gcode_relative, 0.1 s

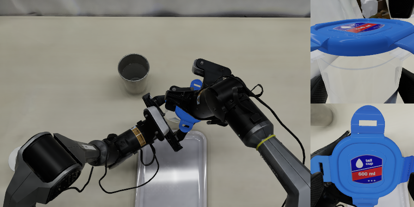R 321 -97 209, 25 19 -95, -19 -95 -24, 98. L 346 -83 141, 59 -80 -7, -78 -55 -30, 76. Camera 16 -19 994, 37 1 -93, 3 -100 0

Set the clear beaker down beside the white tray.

T1 G91 G1 X0.6 Y-0.2 Z0.6 A0.0 B0.0 C0.0 S99.4
T2 G91 G1 X0.0 Y0.0 Z0.0 A0.0 B0.0 C0.0 S49.9
